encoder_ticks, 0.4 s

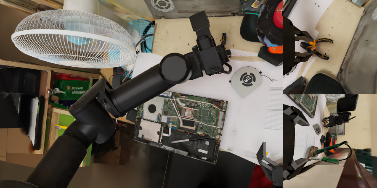R joints 54 -11 0 -116 -5 -16 4, 247 -223 104, 94 17 -29, 19 -98 2, 107. L joints -43 11 -65 -69 118 11 81, 447 13 19, 11 7 -99, 46 -89 -1, 44. Camera 325 -144 855, -5 44 -90, 18 -88 -44
2661,1926,2048,723,1996,1868,2091,107,1563,2174,1311,1262,3395,2173,2965,44

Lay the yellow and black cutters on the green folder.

2661,1926,2048,723,1996,1868,2091,107,1539,2207,1313,1164,3440,2144,3035,0
